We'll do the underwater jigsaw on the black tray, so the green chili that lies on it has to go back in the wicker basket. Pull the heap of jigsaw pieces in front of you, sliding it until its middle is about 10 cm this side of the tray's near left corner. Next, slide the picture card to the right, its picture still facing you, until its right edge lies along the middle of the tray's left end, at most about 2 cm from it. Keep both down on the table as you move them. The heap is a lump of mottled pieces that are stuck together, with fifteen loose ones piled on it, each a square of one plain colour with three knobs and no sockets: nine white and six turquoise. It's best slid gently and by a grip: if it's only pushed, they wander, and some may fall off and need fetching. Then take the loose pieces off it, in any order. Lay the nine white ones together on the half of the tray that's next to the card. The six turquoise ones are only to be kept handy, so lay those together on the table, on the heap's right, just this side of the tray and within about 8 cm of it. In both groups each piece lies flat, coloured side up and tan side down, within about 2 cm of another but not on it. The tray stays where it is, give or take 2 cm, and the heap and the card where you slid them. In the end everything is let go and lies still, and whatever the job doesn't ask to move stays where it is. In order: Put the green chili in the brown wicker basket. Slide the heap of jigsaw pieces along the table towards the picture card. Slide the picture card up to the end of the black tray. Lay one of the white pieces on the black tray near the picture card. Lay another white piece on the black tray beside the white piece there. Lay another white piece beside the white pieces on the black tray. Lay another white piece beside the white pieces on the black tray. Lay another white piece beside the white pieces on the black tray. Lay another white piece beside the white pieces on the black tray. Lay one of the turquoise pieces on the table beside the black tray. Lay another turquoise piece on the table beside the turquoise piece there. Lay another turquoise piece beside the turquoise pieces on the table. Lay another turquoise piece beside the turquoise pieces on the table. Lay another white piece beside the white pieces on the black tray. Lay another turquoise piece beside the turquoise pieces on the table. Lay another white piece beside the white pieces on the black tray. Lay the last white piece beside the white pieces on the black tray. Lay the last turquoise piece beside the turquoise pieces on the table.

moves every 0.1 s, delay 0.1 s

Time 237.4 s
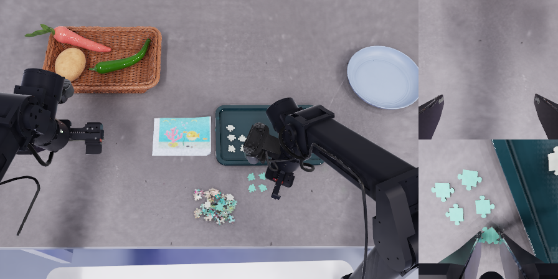C566 R539708320493600494534508594020 L428677325499596529600500503087

R502502502501500499496
R501501502501500499495
R501501502501500499495
R501501502
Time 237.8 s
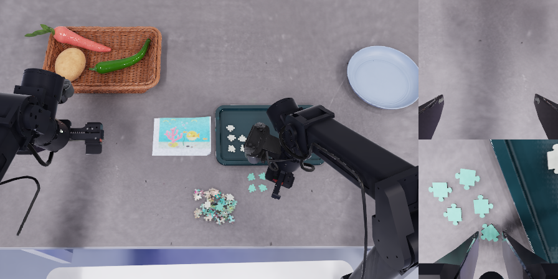C566 R539709320493600494535508593022 L428677325499596529600500503087

R501501501
hold
hold
hold
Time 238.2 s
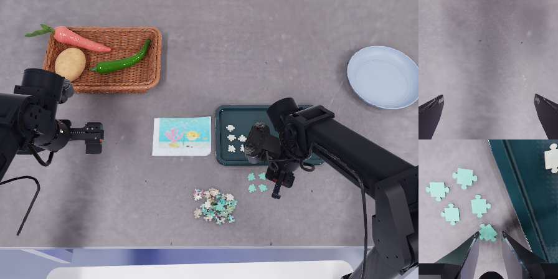C566 R539709321494600495535507594021 L428677325499596529600500503087

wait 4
R500496501
R501492501
R494490498498503499500
R488490494496506499500
R476493489492511498500
R469495484489515497500
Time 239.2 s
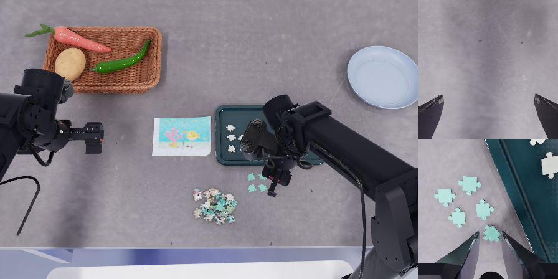C566 R536706320495600493539508592021 L428677325499596529600500503087

R478497487492511499500
R478498487492512499500
R475499488491514498500
R476499489493511499500
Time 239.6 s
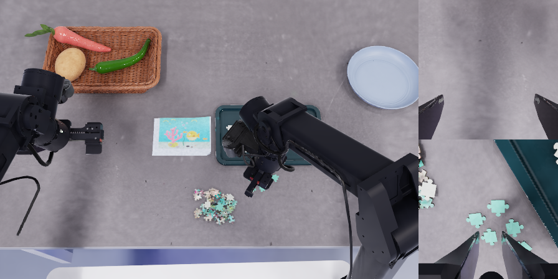C566 R525705315497599483554516582021 L428677325499596529600500503087

R480499489493510499500
R483498491494509498500
R483499491494509499500
R485499492494507499500
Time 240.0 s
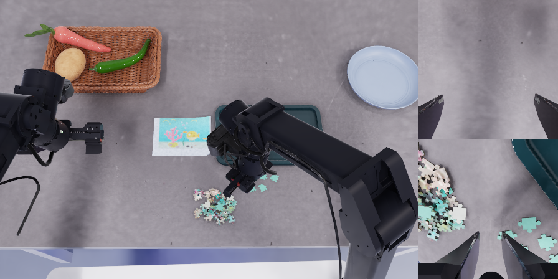C566 R519705312497597478562519576021 L428677325499596529600500503087

R488499494495506499500
R491499495496505499500
R493499495497504499500
R493499495497503500500
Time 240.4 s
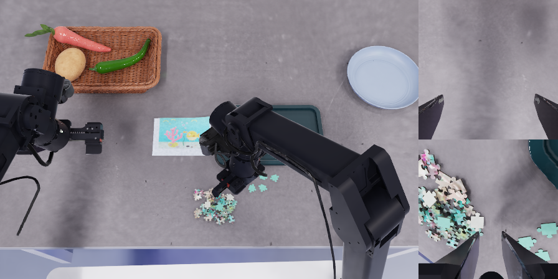C566 R515705311496596474568522570021 L428677325499596529600500503087

R492499495497503500500
R492499495497504500500
R495499496498503499500
R498499498
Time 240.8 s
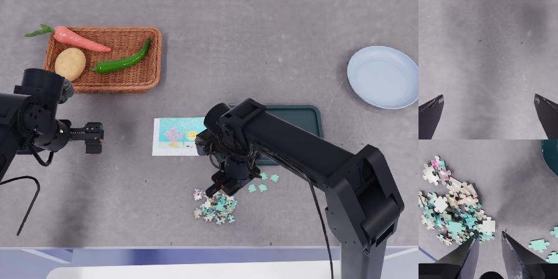C566 R512705309495596472571523567021 L428677325499596529600500503087

hold
hold
hold
R499504498
R499507497499499500500
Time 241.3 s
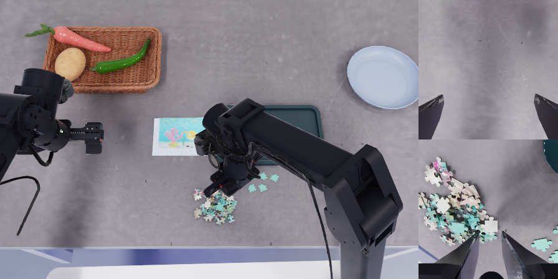C566 R512705309496596471572523566021 L428677325499596529600500503087

R498508497
R498508498
R498506498
R498505498
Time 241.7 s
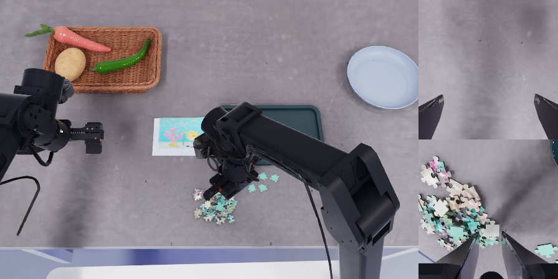C566 R511707308496595470571523566021 L428677325499596529600500503087

R499505499
R499504499
R499503499
R499502499
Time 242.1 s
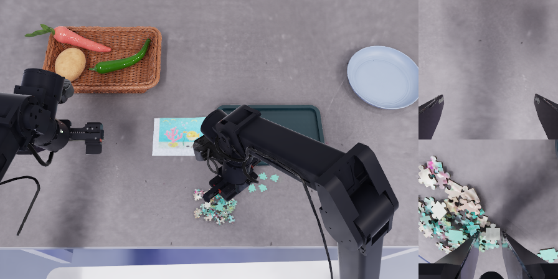C566 R511708308496595471571523566021 L428677325499596529600500503087

hold
hold
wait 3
R500500500500500501495
R500500500500500501495
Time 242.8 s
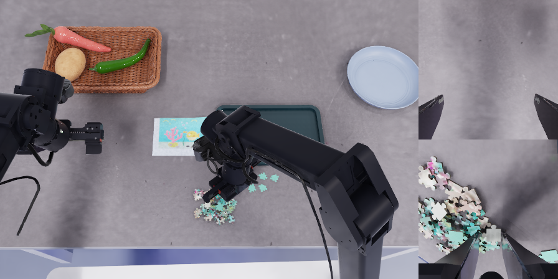C566 R511709307496595471571523566020 L428677325499596529600500503087

R500500500500500501495
R500500500500500500495
R500500500500500500495
R500500500500500500495
